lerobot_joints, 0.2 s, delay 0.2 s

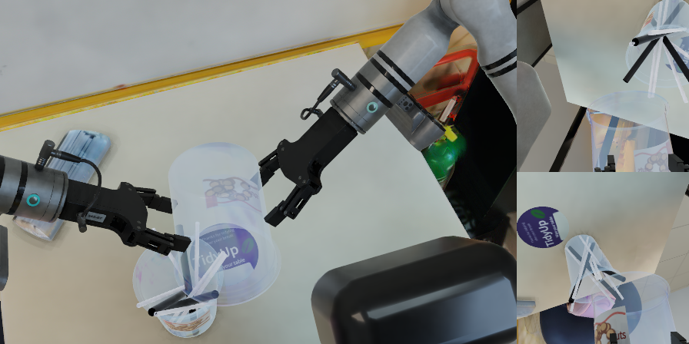R joints 60 93 -83 -72 -81 -100 -33, 305 22 314, -22 78 -59, -94 -1 33, 64. L joints -44 -72 83 62 65 111 51, 305 147 318, -17 -79 -59, 95 3 -33, 64. Camera -37 147 954, 50 -16 -85, -31 -95 0
{"right_j1.pos": 60.5, "right_j2.pos": 93.0, "right_j3.pos": -83.4, "right_j4.pos": -72.5, "right_j5.pos": -80.6, "right_j6.pos": -99.9, "right_j7.pos": -32.7, "right_grip.pos": 100, "left_j1.pos": -44.2, "left_j2.pos": -71.8, "left_j3.pos": 82.9, "left_j4.pos": 61.5, "left_j5.pos": 65.2, "left_j6.pos": 111.1, "left_j7.pos": 51.5, "left_grip.pos": 100}

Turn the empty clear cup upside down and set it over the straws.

{"right_j1.pos": 68.7, "right_j2.pos": 94.6, "right_j3.pos": -88.6, "right_j4.pos": -80.9, "right_j5.pos": -89.4, "right_j6.pos": -94.1, "right_j7.pos": -27.7, "right_grip.pos": 100, "left_j1.pos": -38.8, "left_j2.pos": -66.3, "left_j3.pos": 79.3, "left_j4.pos": 73.4, "left_j5.pos": 68.1, "left_j6.pos": 109.1, "left_j7.pos": 55.3, "left_grip.pos": 100}
